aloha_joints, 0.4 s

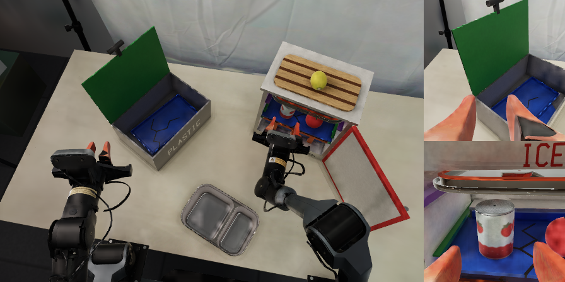R joints 51 116 -54 59 -65 -27, 445 -109 167, 99 -13 -9, -13 -99 0, 63. L joints 10 31 -39 0 34 1, 217 338 327, 91 19 -36, 19 -98 -3, 26. Camera -19 33 970, 42 7 -90, 17 -99 0
[0.171, 0.547, -0.682, 0.005, 0.599, 0.023, 0.26, 0.889, 2.021, -0.938, 1.023, -1.137, -0.470, 0.64]

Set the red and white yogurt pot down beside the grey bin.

[0.195, 0.547, -0.657, -0.056, 0.611, 0.074, 0.27, 0.889, 2.021, -0.938, 1.023, -1.137, -0.470, 0.64]
